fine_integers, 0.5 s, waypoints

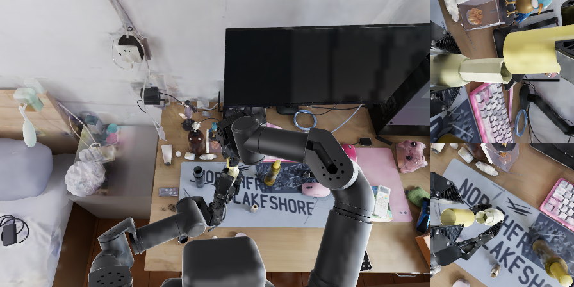R 483 -51 245, 0 0 -100, -84 -55 0, 29. L 502 -74 91, 84 -33 -44, -37 -93 0, 43. Camera 38 7 1233, 46 0 -89, 1 -100 0
48267,-5100,24478,27615,-14974,4,2947,50196,-7366,9066,24585,-4729,15418,4317

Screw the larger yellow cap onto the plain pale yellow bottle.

49385,-6499,24281,27565,-14948,136,1508,50192,-7359,9043,24598,-4734,15404,3824
